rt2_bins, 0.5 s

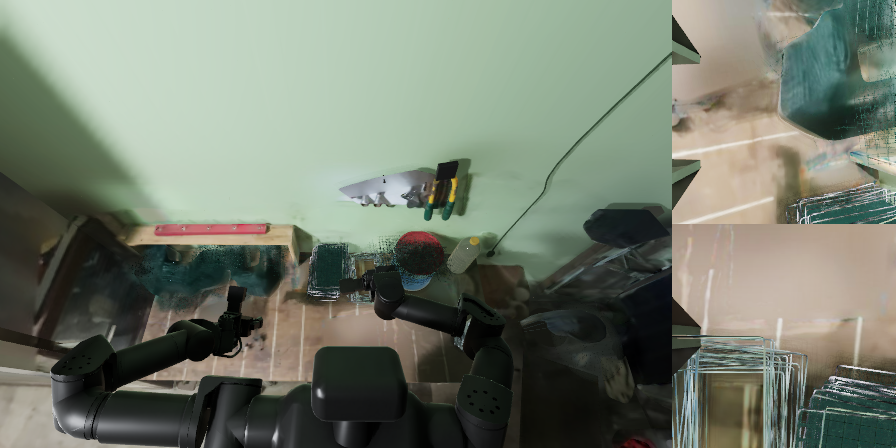R 396 -85 138, 1 0 -100, 99 15 0, 3. L 291 343 175, 42 -5 -91, -10 -100 1, 70. Camera 21 23 1329, 49 3 -87, 4 -100 -1

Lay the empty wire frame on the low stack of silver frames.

0 141 130 90 129 129 125 255 128 128 128 128 128 128 87
